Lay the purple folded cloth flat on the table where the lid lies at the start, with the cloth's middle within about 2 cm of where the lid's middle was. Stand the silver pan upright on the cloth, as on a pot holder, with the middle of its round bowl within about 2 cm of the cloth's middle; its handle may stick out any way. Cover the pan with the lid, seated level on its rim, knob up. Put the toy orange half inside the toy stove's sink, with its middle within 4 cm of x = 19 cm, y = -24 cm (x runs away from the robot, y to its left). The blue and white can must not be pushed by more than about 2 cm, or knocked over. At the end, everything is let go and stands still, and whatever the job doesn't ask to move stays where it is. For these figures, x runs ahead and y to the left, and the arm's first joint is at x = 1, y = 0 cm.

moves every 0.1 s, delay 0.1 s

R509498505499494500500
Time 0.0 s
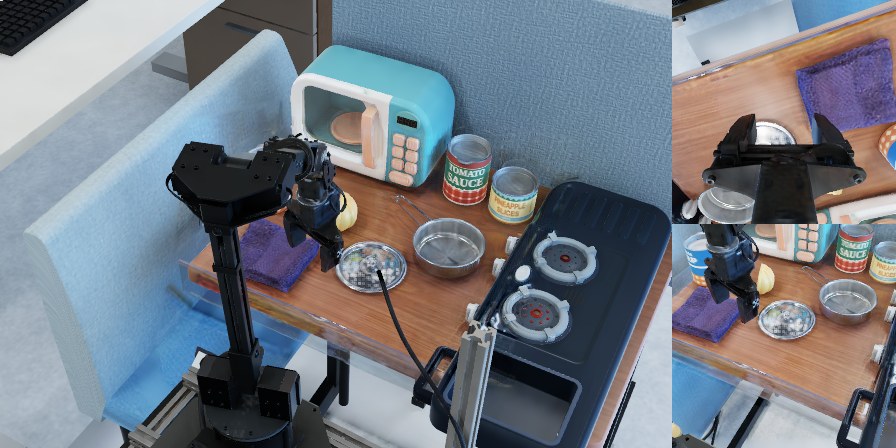C543 R492715464501600506430496572056

R519492513500488500500
R535489522499482500488
R546487528498478500488
R542499524499480500487
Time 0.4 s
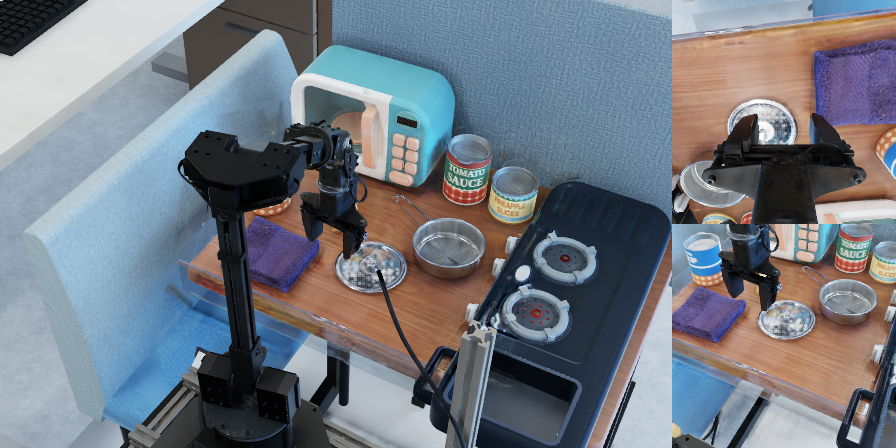C543 R503713470500600501413499549045

R535510518499483500493
R517519508499492501500
R505522502
R499516500
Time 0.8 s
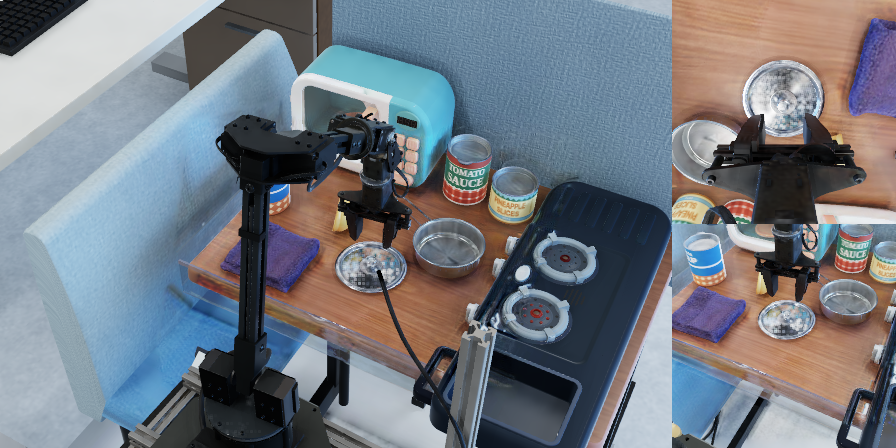C543 R512719474499600500407499537039

R498511499
R499504502
R499500502
R500497503
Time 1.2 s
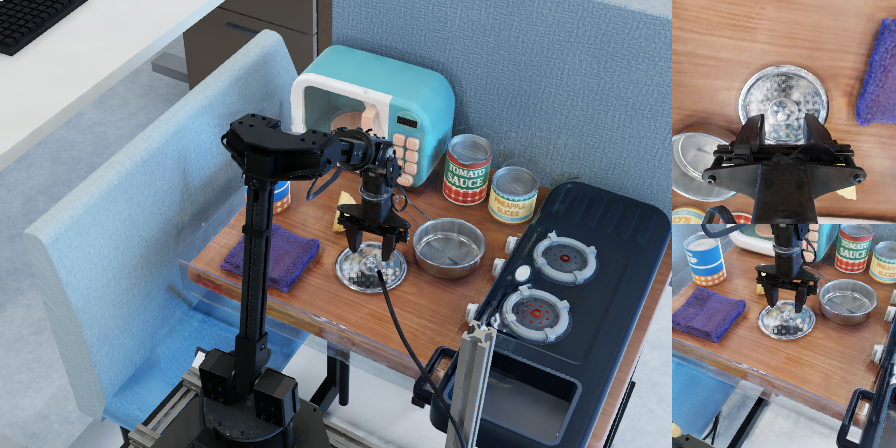C543 R512723473499600499407499537039

R500497503
R500497503
R500497503
R500497504
R500496504
R500497503
R500497503
R500497503
R500496504
R500497503
R500497503
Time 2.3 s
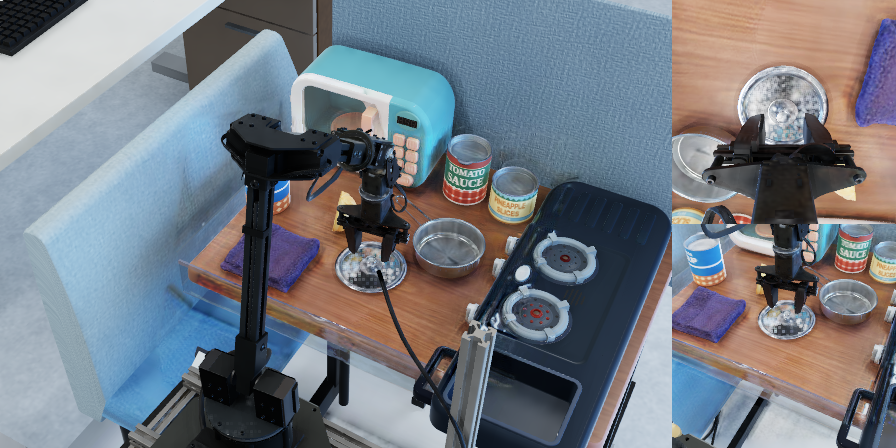C543 R512723473499600499407499537039

R500497503
R500504503
R500512503
R499513502
R499511500
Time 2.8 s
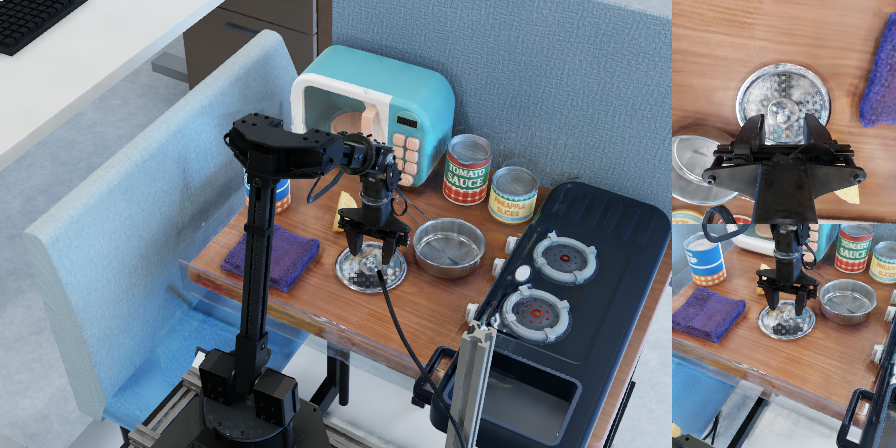C543 R512727473499600500407499537039

R500504502501499500461
R500501502501499500461
R499499502501499500476
R499498502501499500486
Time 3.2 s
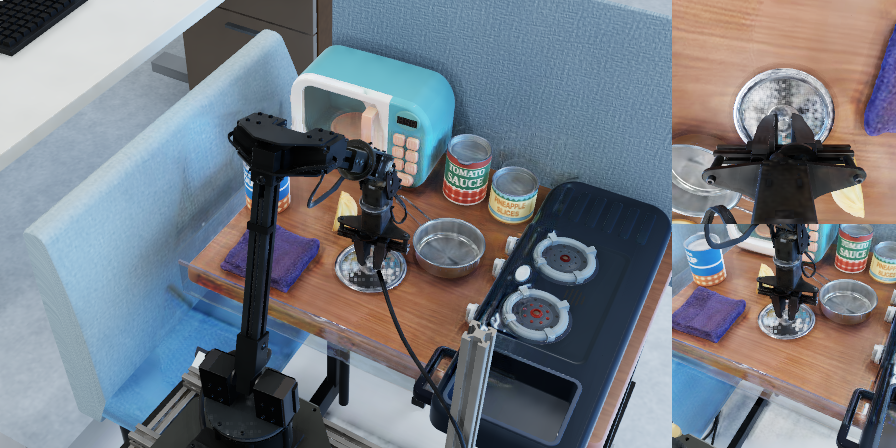C543 R512728473499600500407499536015

R499499502501499500486
R499499502501500500486
R500499502
R499499502
R499498502
R500499502
R500499502
R499498502
R499498502
R500499502
R499499502
R499498502
R499499502
R499499502
R499499502
R500489503
R501478503
R504459505
R508444508
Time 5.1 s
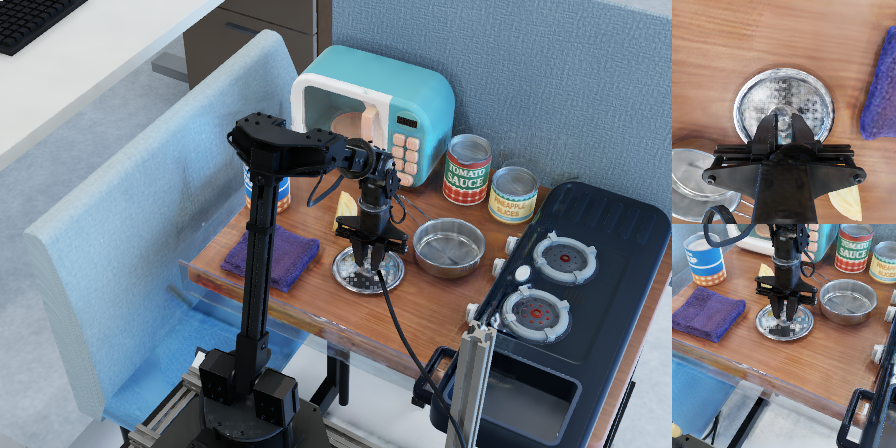C543 R511724472496600495407498536015

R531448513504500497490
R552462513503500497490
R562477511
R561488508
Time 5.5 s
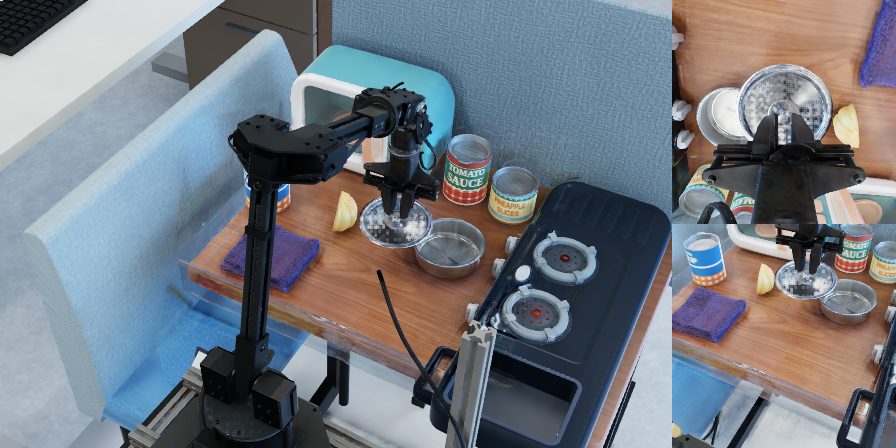C543 R526707478498600501406498535000

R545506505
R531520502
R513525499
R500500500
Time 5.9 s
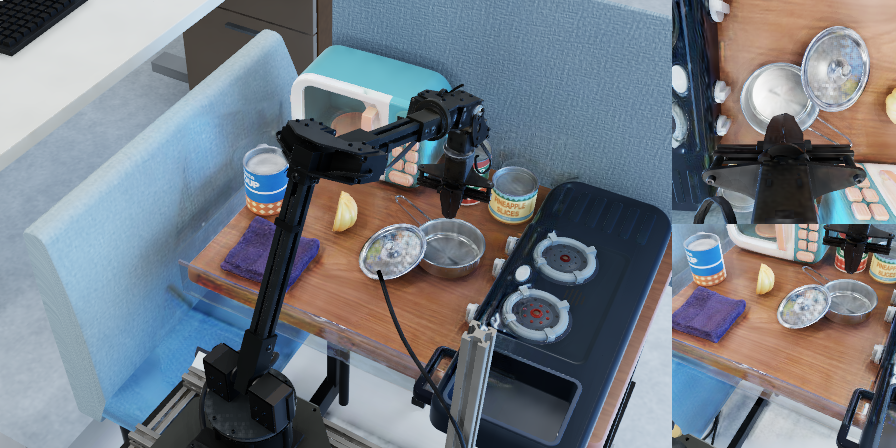C543 R539713479498600500407499537000

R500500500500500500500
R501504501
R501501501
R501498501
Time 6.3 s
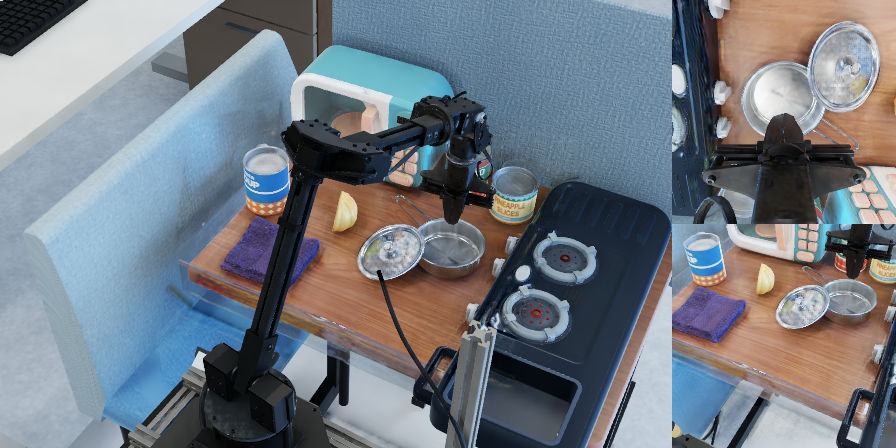C543 R539713479498600500407498537000

R501498501
R491497499501500495514
R482497498502500491509
R466495496502499485518
R454490498503497480512
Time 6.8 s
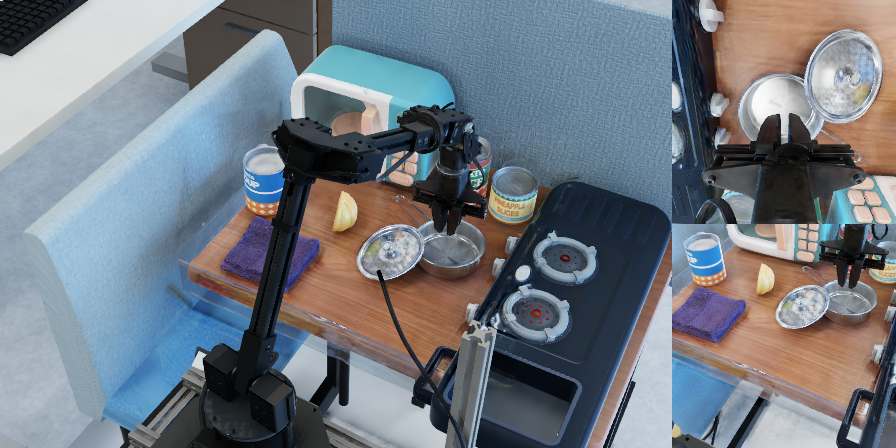C543 R534715476509600500409508541013

R450492498503495481518
R455493499503495483512
R467500500502496487512
R476507501502496490507
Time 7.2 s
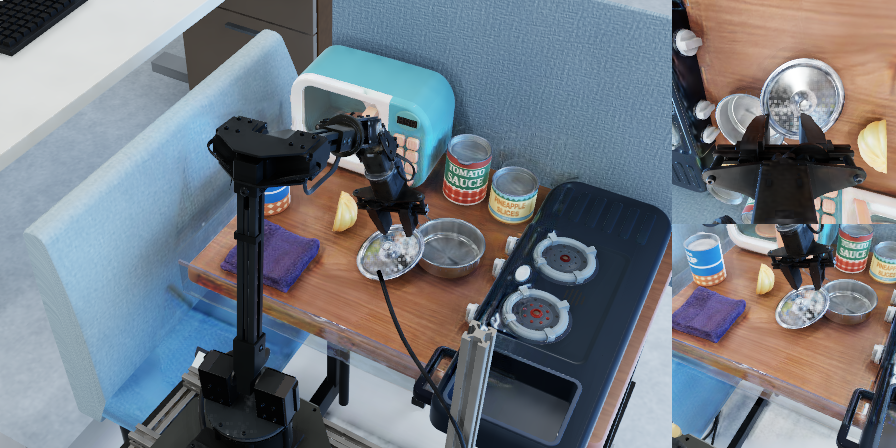C543 R518715475532595502412528539034

R488509501501497494500
R494507502500497498500
R499502503
R499499502
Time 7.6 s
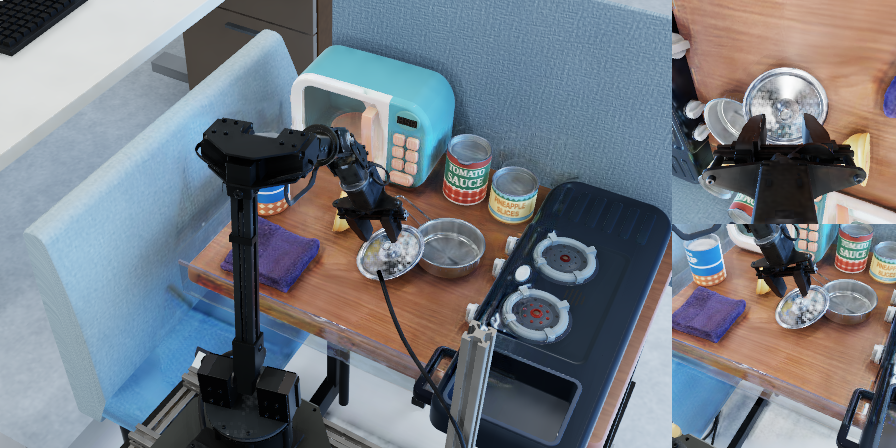C543 R515717475536593504413532538037

R499497502
R499497502
R499498503
R499498503
R499498502
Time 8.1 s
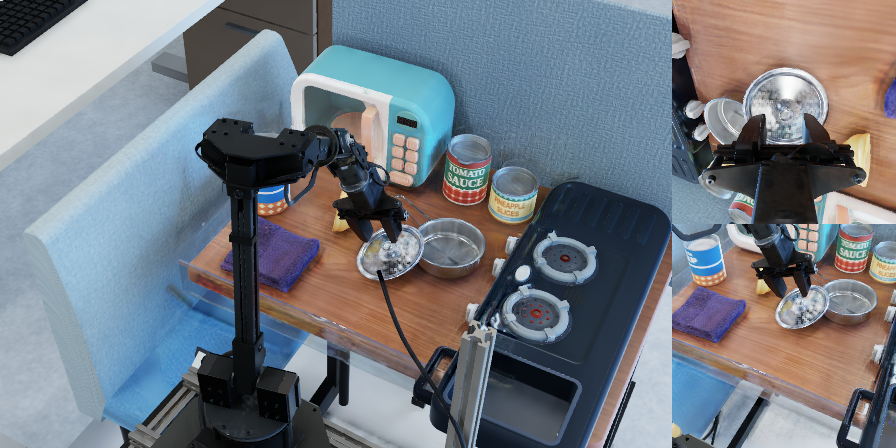C543 R515717475536593504413532537037

R499498502
R499498502
R499498502
R499498502
R499498502
R499498502
R502504502
R505510502
R508514500
R508515499
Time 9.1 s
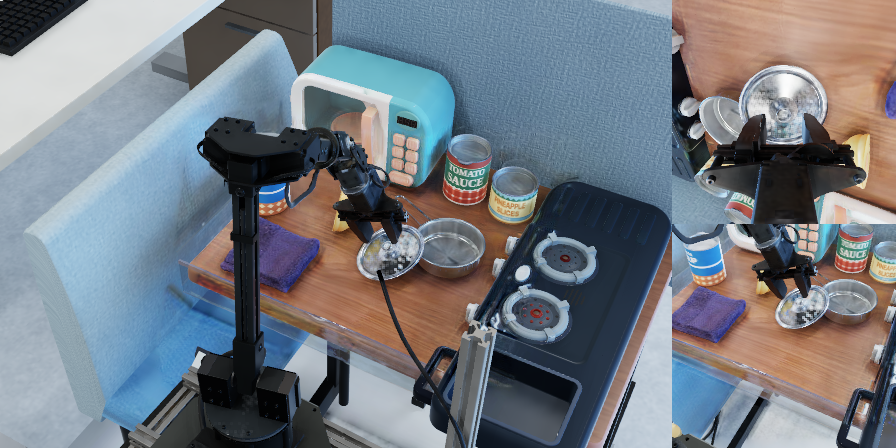C543 R516720476536593506412532535037

R508511498
R508508498
R505503499500500499463
R504501499500500499463
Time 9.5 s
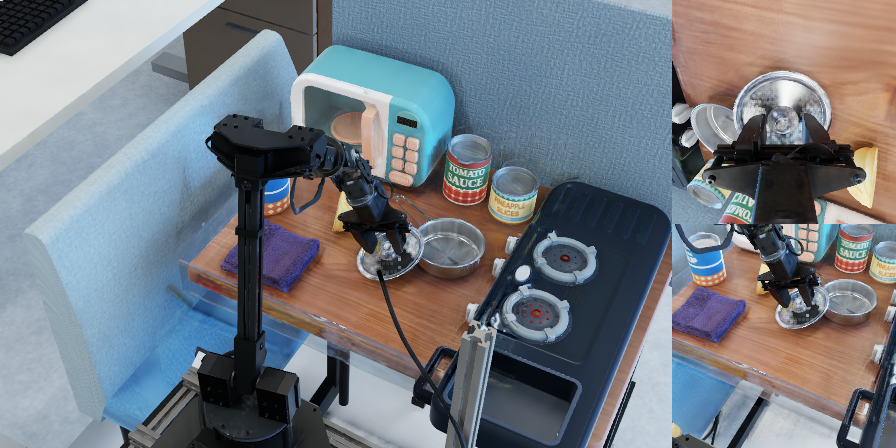C543 R517724475537593506412532535023

R503499500500501500477
R503499500500501500486
R503499500501501500486
R503499500500500500486
R503499500
R503499500
R503499500
R503499500
R503499500
R503499500
R503499500
R503499500
R503499500
R503499500
R503499500
R503499500
R503499500
R502499499
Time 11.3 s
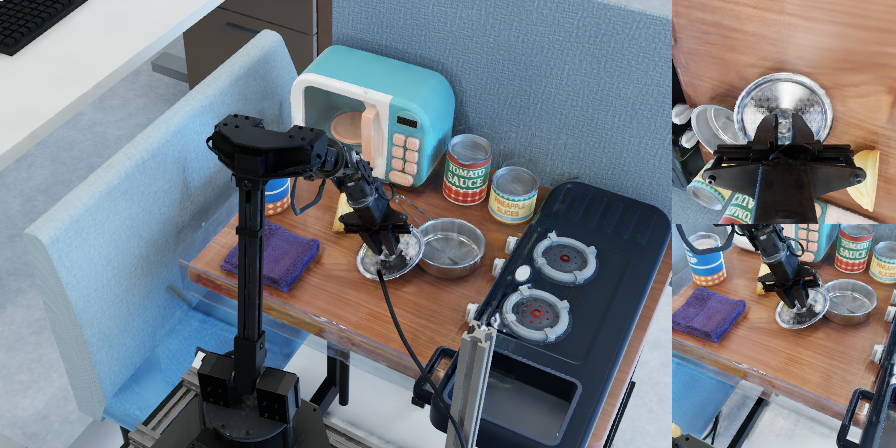C543 R518724475537593506412533535015

R502500499
hold
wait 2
R501489502
R500478503
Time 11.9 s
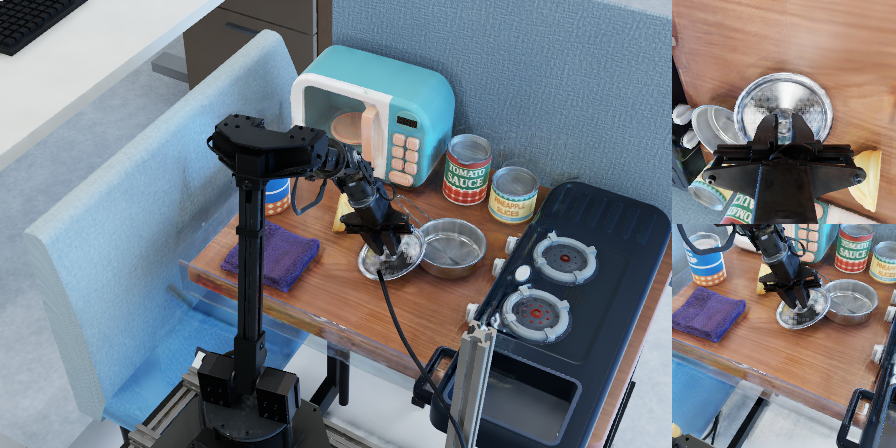C543 R518724475537593504412533534015

R509463507501501507490
R519451512501501513490
R541459512501503517490
R554475509500503520490
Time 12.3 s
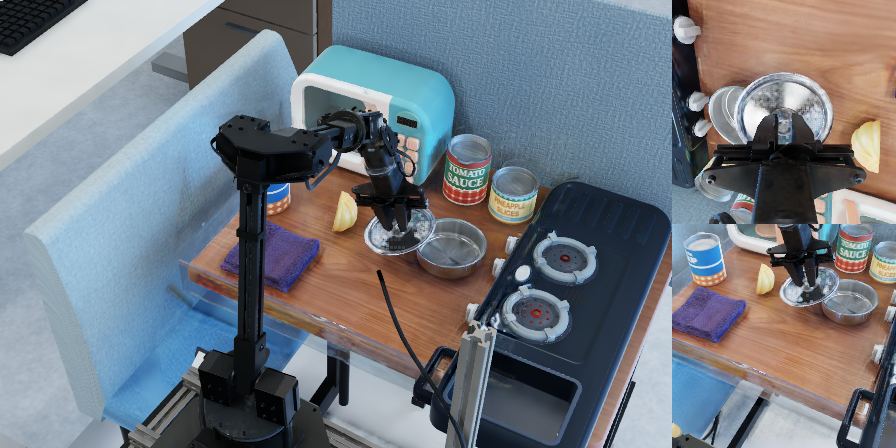C543 R524708478520598502407518533015

R549500503499504518490
R539518500499504515490
R517525499499502508490
R503526500
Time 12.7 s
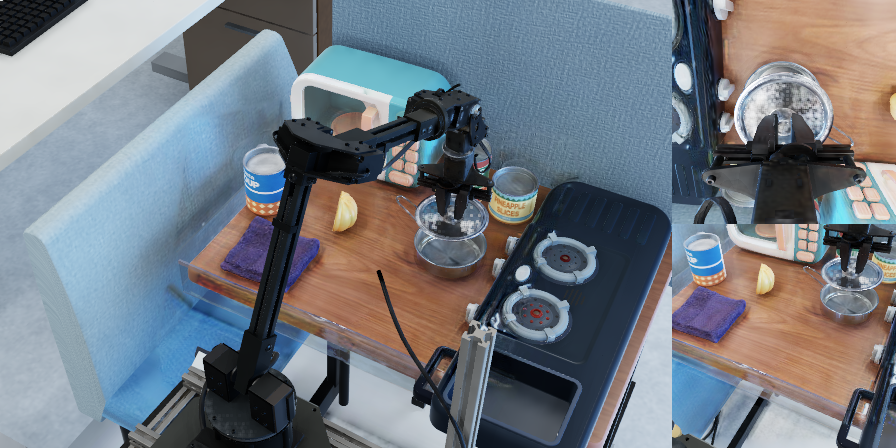C543 R540713478499600499407499537015

R496519501
R495513501
R496505502
R496501502
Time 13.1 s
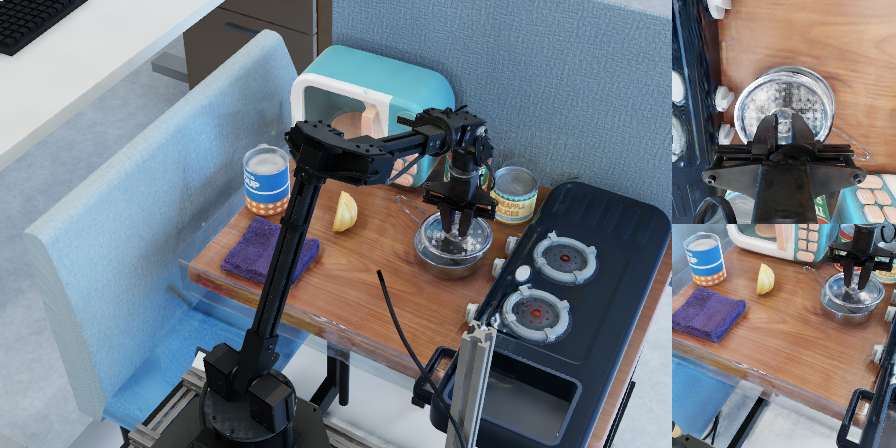C543 R540718478500600500407500538015

R496500503
R496500503
R496499503
R497500503
R497500503
R497499503
R496499503
R496499503
R497500503
R497500503
R496499503
R491502505500498501490
R486506506
R488509506
R490509506
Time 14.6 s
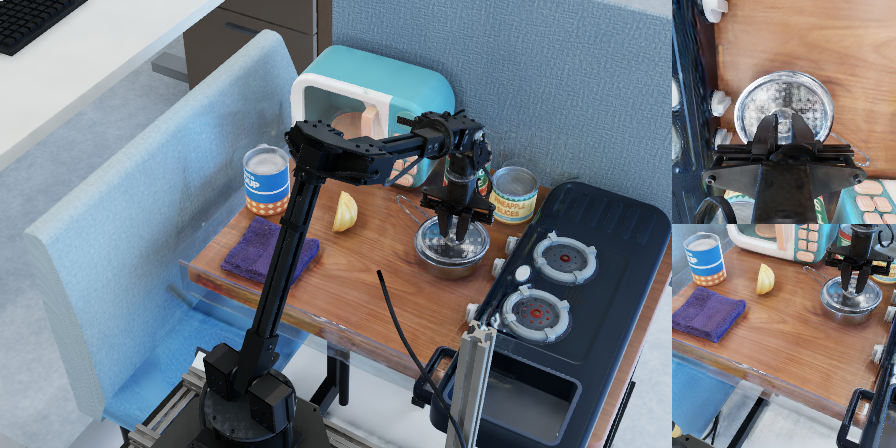C543 R538720478499600499407500536015

R493506505501499501522
R494502504501499501522
R495500504501499500517
R495500503
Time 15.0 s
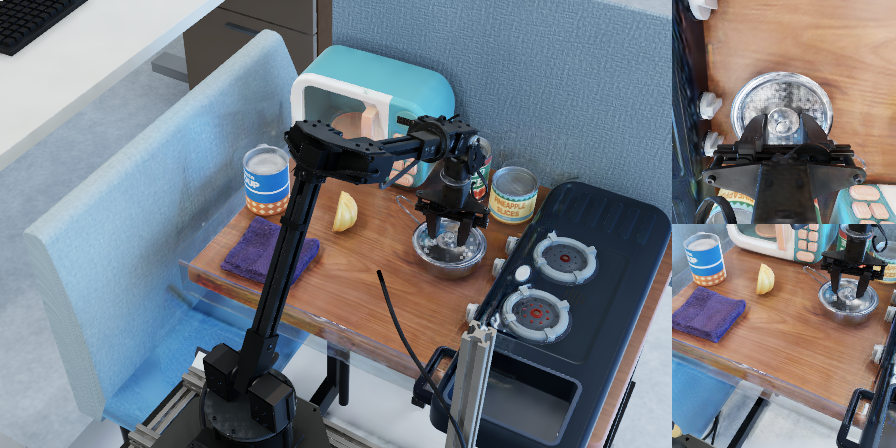C543 R538721478499600500407499536035

R495501503
R495500504
R495500504
R495500504
R495500504
R495500504
R495500504
R496500503
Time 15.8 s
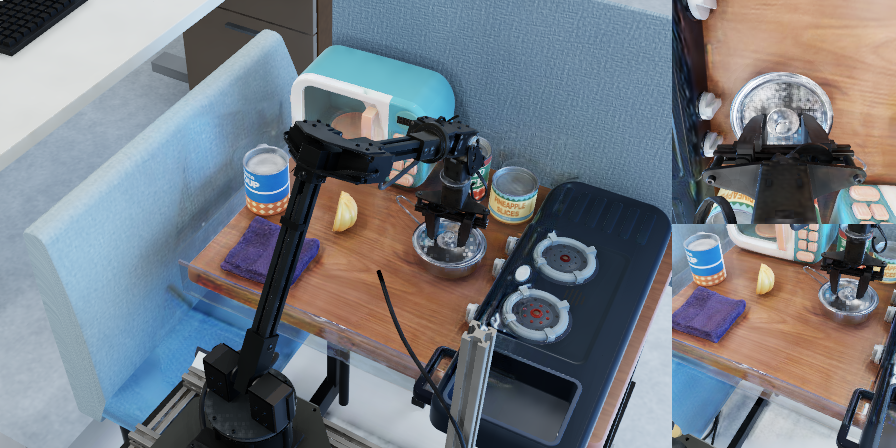C543 R537721478499600500407499536035

R497499502
hold
hold
hold
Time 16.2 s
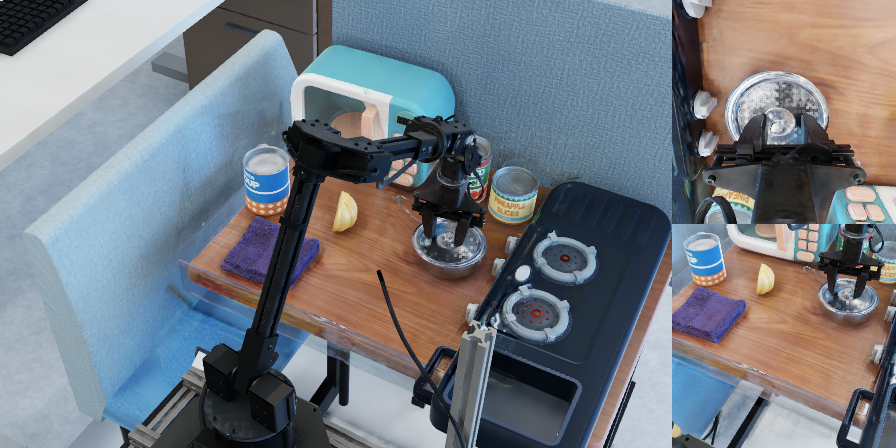C543 R537722479499600500406499535035

R500491501
R502482501
R488473499499501500500
R476466499500503499500
R457479496501503499500
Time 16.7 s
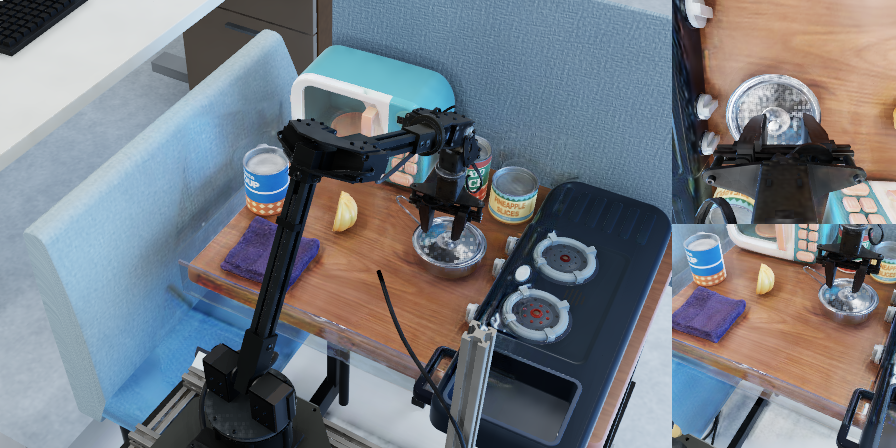C543 R533714479498600499408498539035

R443495492500502499500
R438502491499501499500
R438501492500501498500
R442501492
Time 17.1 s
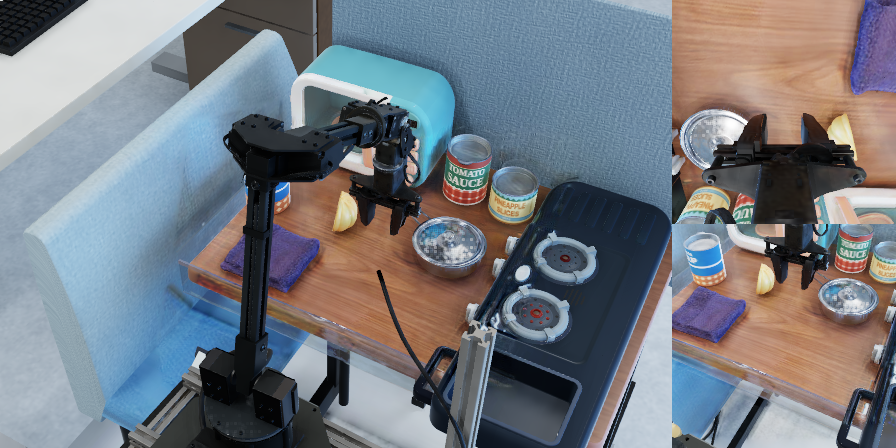C543 R509714475497600499411498545035

R447502492500499499500
R458506494500500499500
R466509495500500498500
R480515497
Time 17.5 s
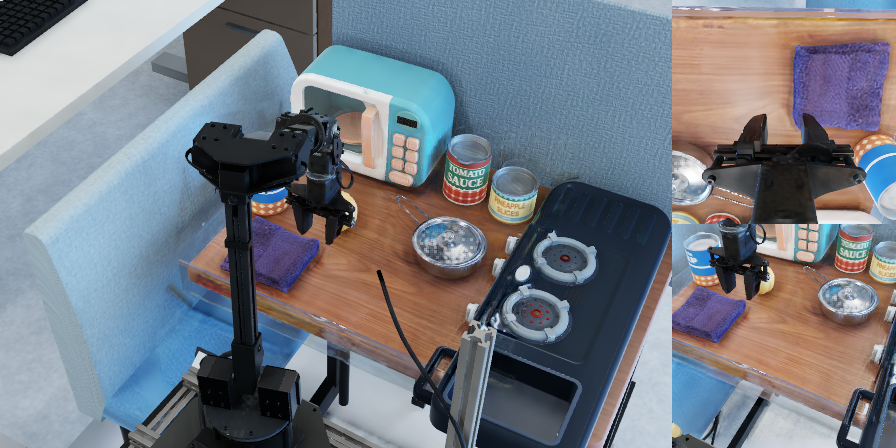C543 R491717473498600498412499548035

R491519498
R499516498
R501511498
R502506500
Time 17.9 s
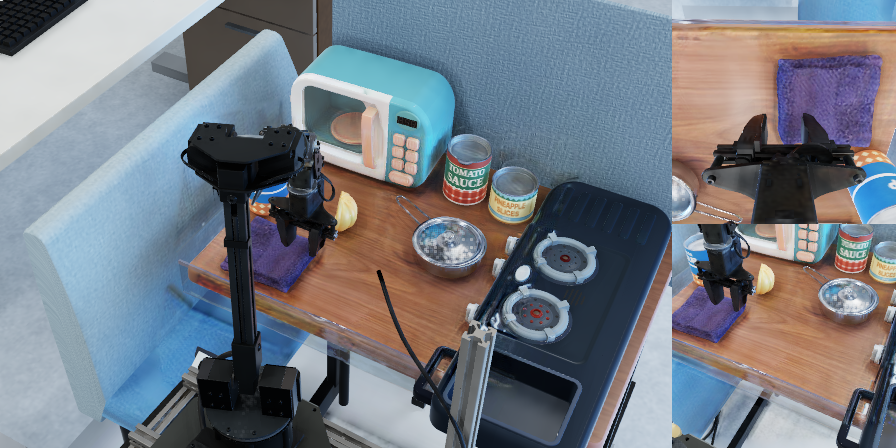C543 R488721473499600500412499547035

R502503500
R502501499
hold
R502501499
R502501499
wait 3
R501509500
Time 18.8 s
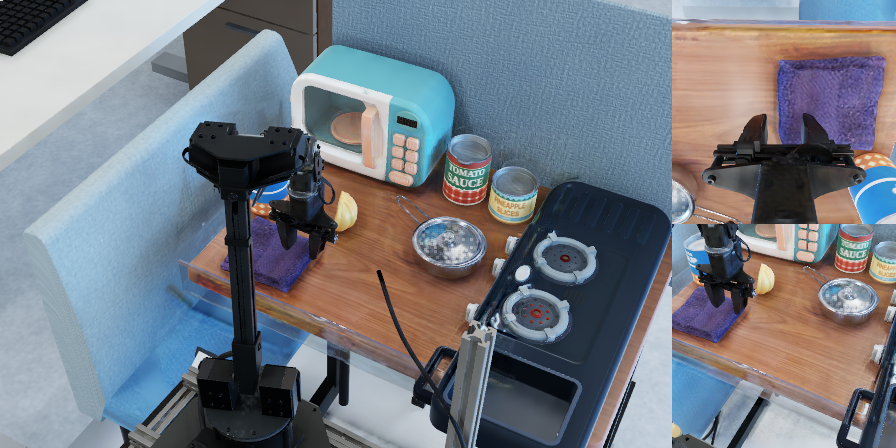C543 R489722473499600500411499546035

R500518500
R499519499
R499516499
R499508500499500500465
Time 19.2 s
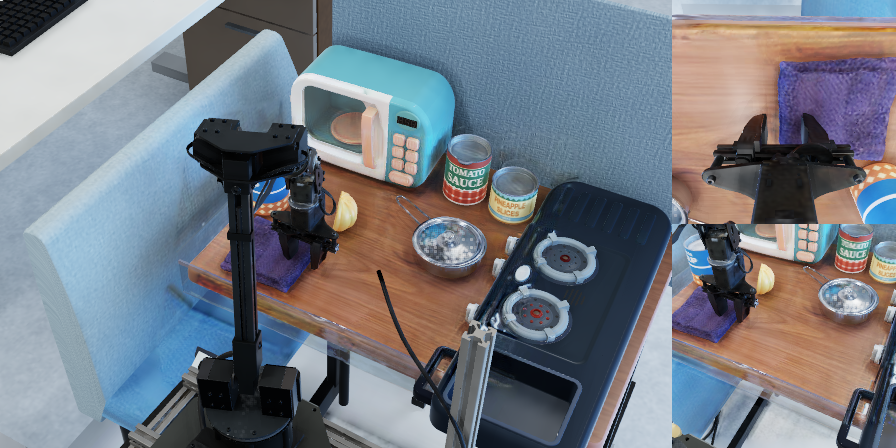C543 R489727473500600501411499546035

R499505499498500500465
R500504497498500500479
R500505497498500501492
R500505497498500501492
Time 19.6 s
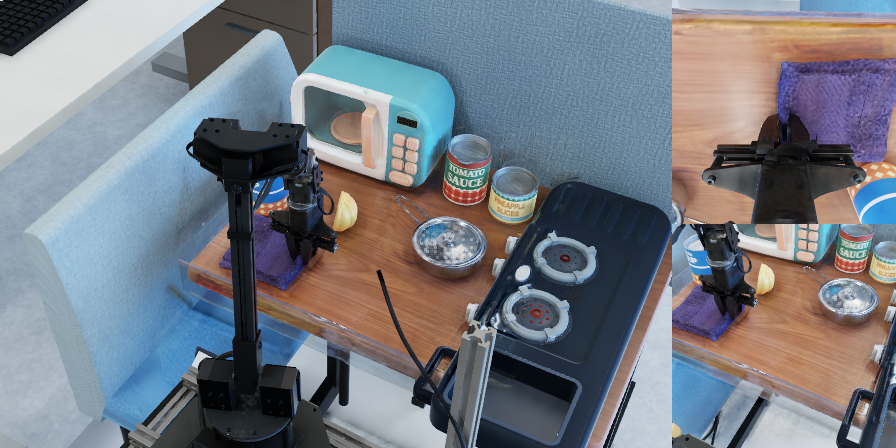C543 R489727474500600502411499546008

R500504497498501500492
R500504497
R500504497
R500504497
R500504497
R500504497
R500504497
R500504497
R500504497
R500504497
R500504497
R500504497
R500503498
R500503498
R500502498
R500502498
R500502498
R500502498
R500502498
R500502498
R500502498
R500502498
R500502498
R505496492500504501492
R510491485500508501492
R515488478501512500492
R519484475502515500492
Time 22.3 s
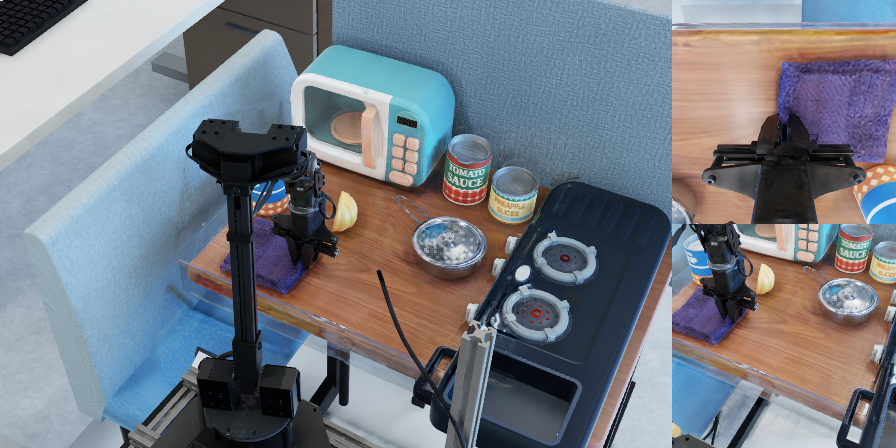C543 R490727470500600500413500550008

R519485478503518501492
R518487482503521500492
R519490484502523500492
R520490485502523500492
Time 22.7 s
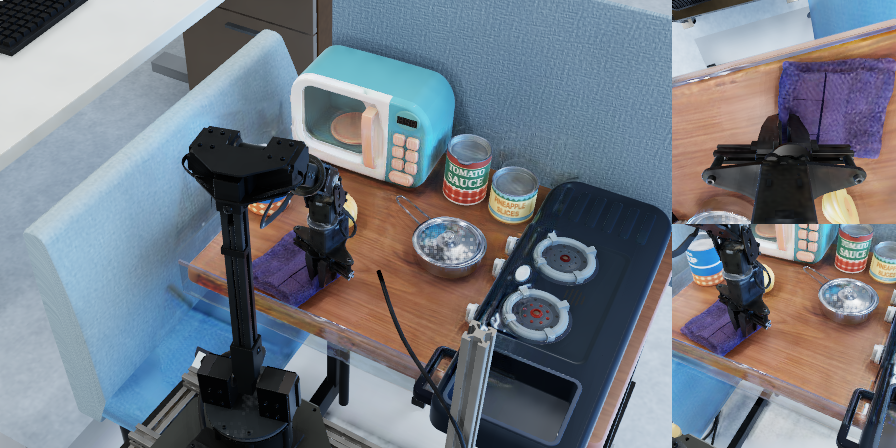C543 R497725460500600499431500573008

R521490489502524500492
R522489493503524500492
R525488500503518500492
R528486505503513500492
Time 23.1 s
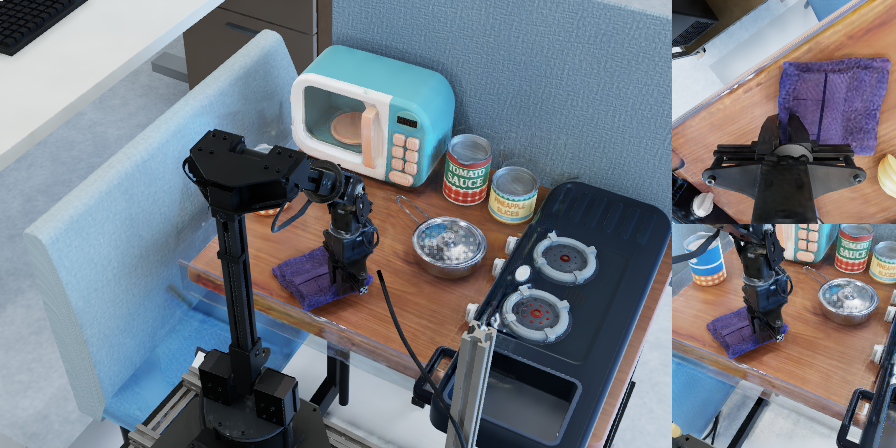C543 R504723455499600498455501589008

R534486512503508500492
R538487515503504499492
R528501513
R517512509
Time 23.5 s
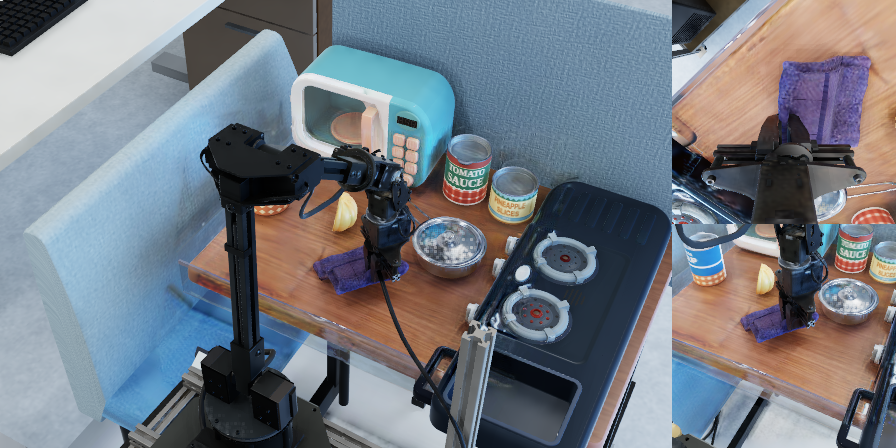C543 R515720459500600500461500592008

R508512506
R506506506
R505500505503500500518
R505497504503500500518
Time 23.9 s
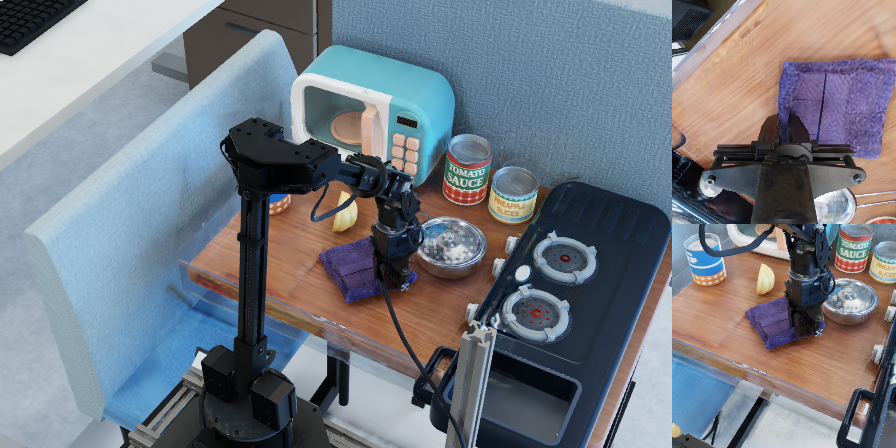C543 R516726460498600499461500592011

R505495504502501499514
R505494504503501499500
R504494504503501499500
R504494504503501499500
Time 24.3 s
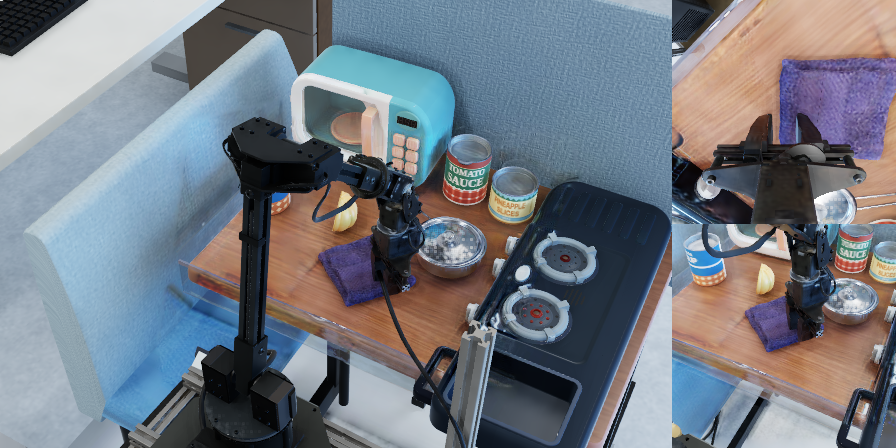C543 R516726460498600499461500592025

R504494504503501499500
R504494504503501499500
R504494503
R504494504
R504495503
R504494504503501499500
R504494503
R504494504503501499500
R504494503
R504485504503500499500
R503477504502498499500
R505473510503483498500
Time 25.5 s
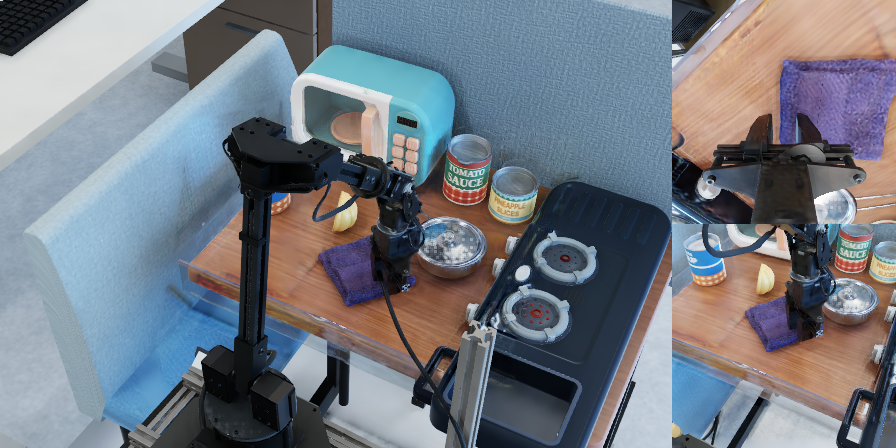C543 R516724460497600498460501592025

R507471516503468498500
R509476523503464498500
R511480529503463498500
R511484532502462499507
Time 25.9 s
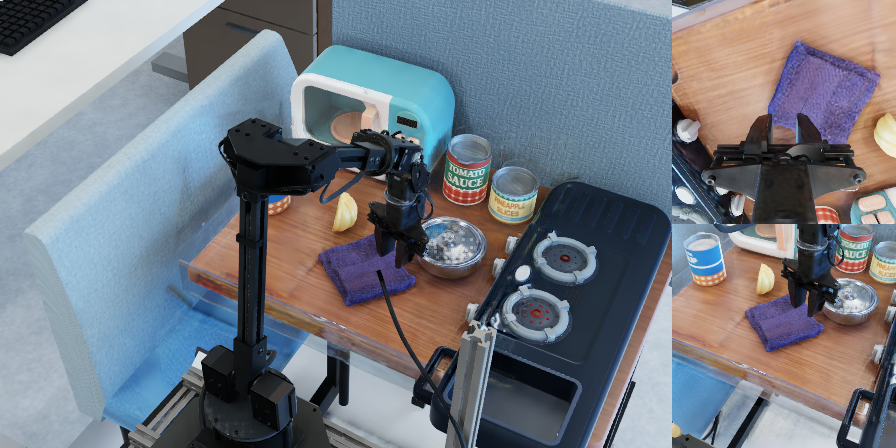C543 R520715467499600500421499562025

R510488532501462499507
R510488532502463499506
R510487532502462499500
R509487532501462499500
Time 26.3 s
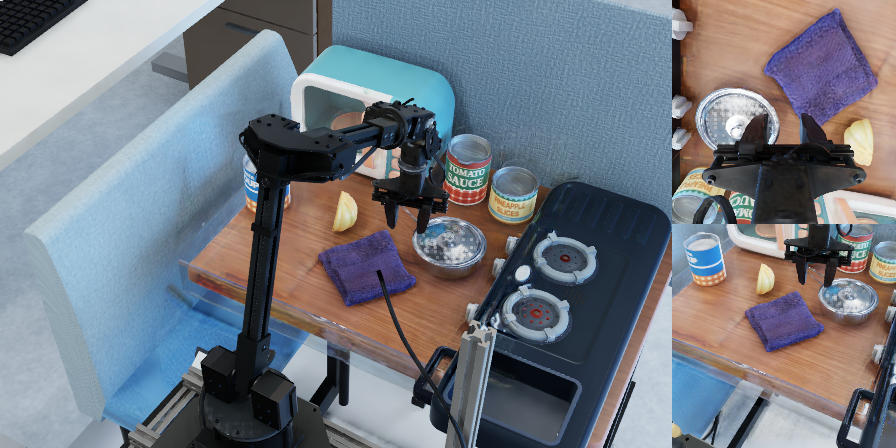C543 R525713479498600499401498510033

R509487532501463498500
R508490530502463498506
R508493528501462499506
R506503520501474499500
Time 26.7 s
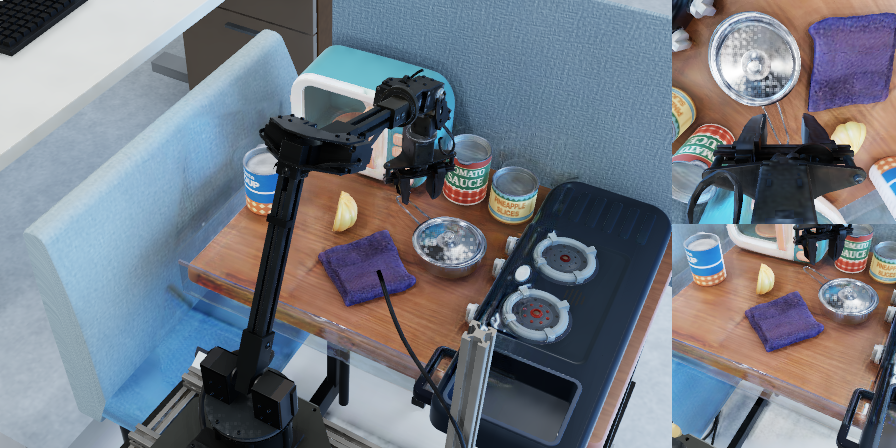C543 R528710490499600499410498457038

R504513515502486499500
R501518507501492499500
R500518503502497499500
R498511502
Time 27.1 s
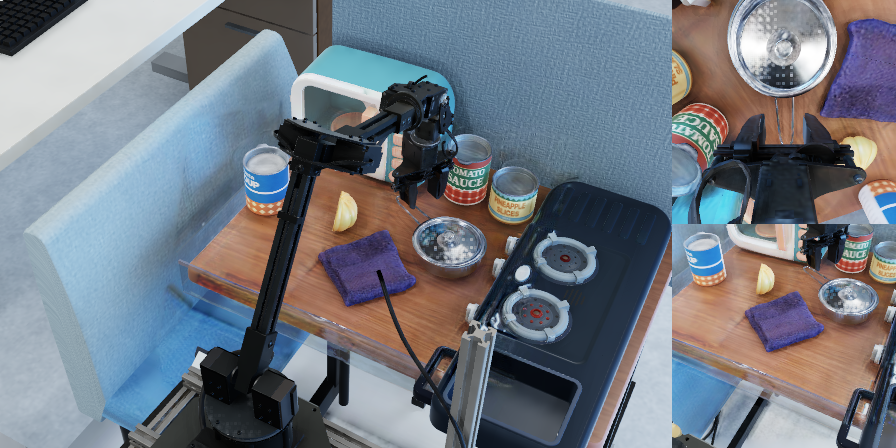C543 R530718493500600500415500447039

R498507500
R499500502
R499496503
R500495503
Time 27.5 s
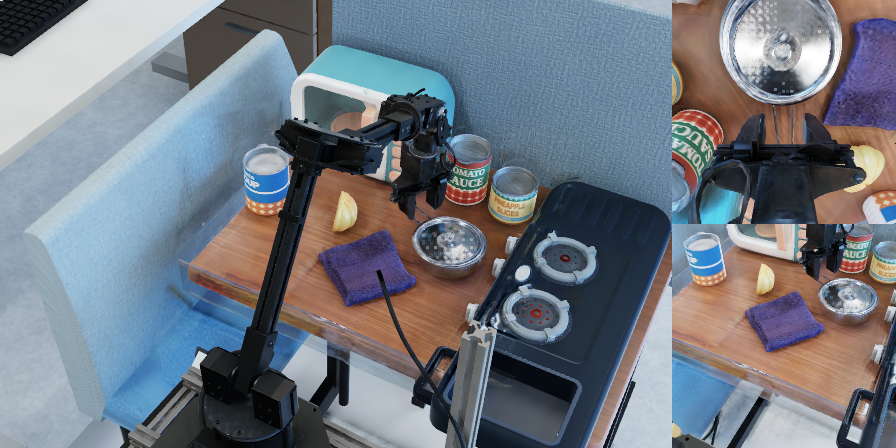C543 R529721492500600499415499447039

R499496502
R499495503
R500495503
R500494503
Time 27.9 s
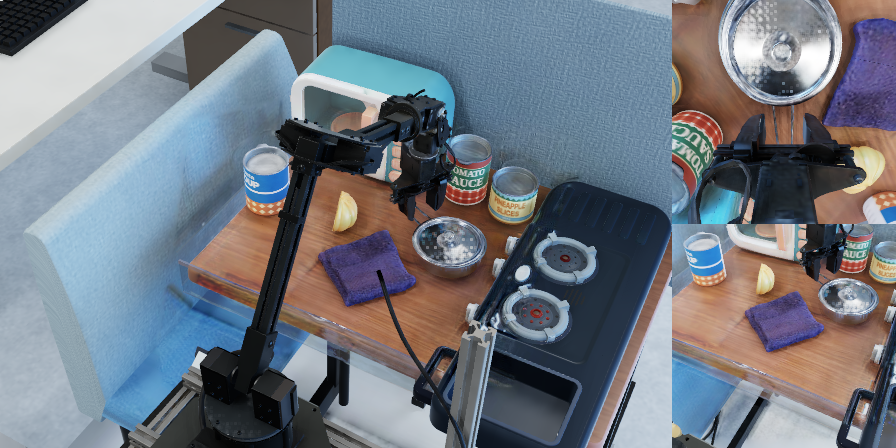C543 R529721492500600499415499447039

R499494503
R499494503
R500494503
R500493503
R499494503
R499494503
R500493503
R500501504
R499510504501498500500
R499511503
R498509503
R499502503502498500461
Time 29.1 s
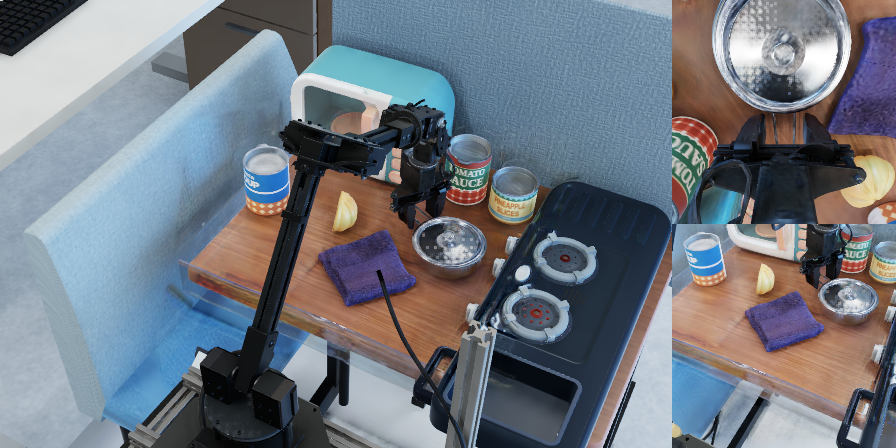C543 R529726492499600498416499446039

R499497503502498499461
R500495503502499499476
R499495503502499500480
R499495503502499499480
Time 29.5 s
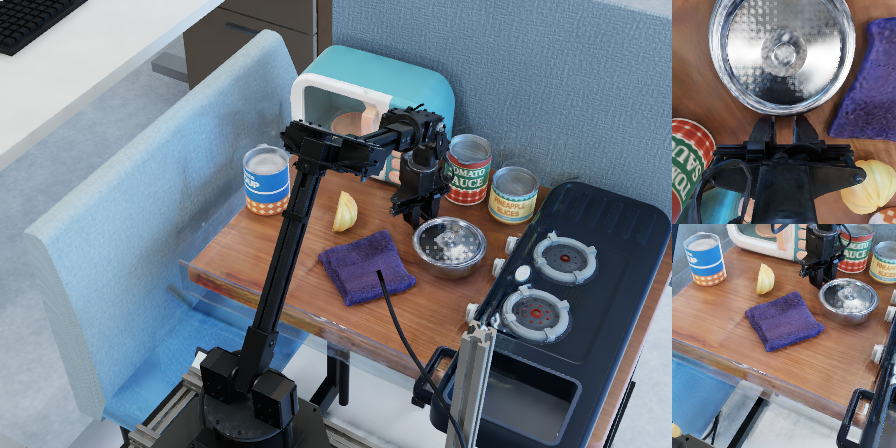C543 R529727492500600498416499446021

R500495503502499499480
R499495503
R499494504
R499495504
R499495503
R499494503
R499495503
R499495503
R499495503
R499495503
R499494504
R499496503
R500497502
R500497502
R499497502
R499497502
R500497502
R500497502
R500497502
R500498502
R500498502
R500498502
R500487502
R500478503
R499475501
R501469503
R500472502502510499490
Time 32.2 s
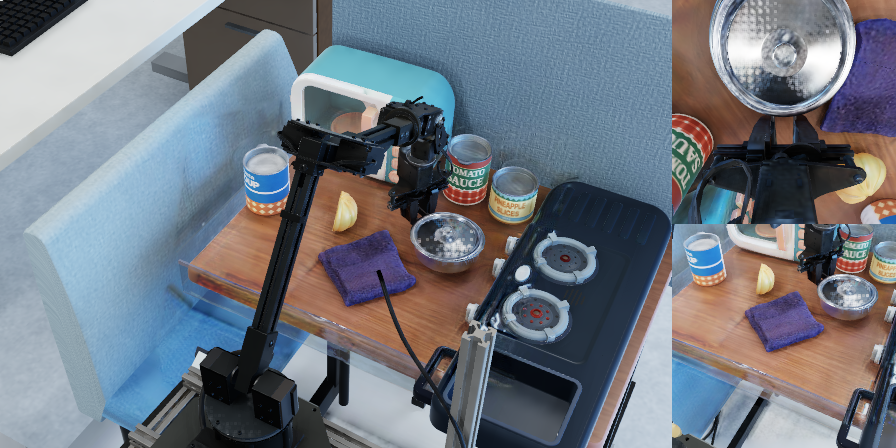C543 R528722492498600496417497445021

R497478501501520499490
R492484498501524500490
R490487498501525500490
R486490498501525499490
